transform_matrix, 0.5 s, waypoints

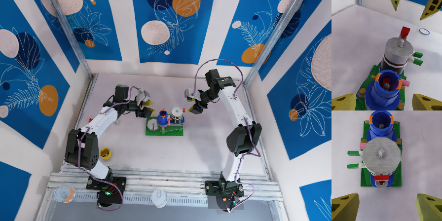R 366 -115 235, 3 63 -78, 100 2 5, 55. L 354 93 221, 23 -89 -39, -93 -32 18, 53. Camera -165 18 991, 55 0 -84, 4 -100 3
right matrix: -0.052 0.998 0.026 0.366 0.778 0.024 0.628 -0.115 0.626 0.053 -0.778 0.235; gripper: 0.055
left matrix: 0.288 -0.928 0.234 0.354 -0.316 -0.323 -0.892 0.093 0.904 0.183 -0.386 0.221; gripper: 0.053

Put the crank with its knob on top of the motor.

right matrix: -0.051 0.999 -0.009 0.364 0.772 0.045 0.634 -0.116 0.634 0.025 -0.773 0.233
left matrix: 0.688 -0.645 0.332 0.354 -0.293 -0.666 -0.686 0.162 0.663 0.375 -0.647 0.181; gripper: 0.056
